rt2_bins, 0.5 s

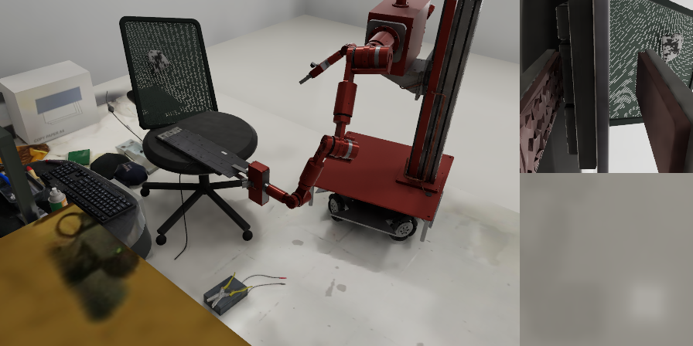R 601 -399 460, 73 2 -68, 0 -100 -2, 94. L 478 587 452, 96 -26 0, 0 -1 100, 30. Base. Head 27 50. Camera -342 1900 1497, 39 -73 -56, -88 -47 0

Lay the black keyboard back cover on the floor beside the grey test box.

0 128 128 128 128 128 128 0 129 128 127 127 128 128 255 128 128 128 128 128
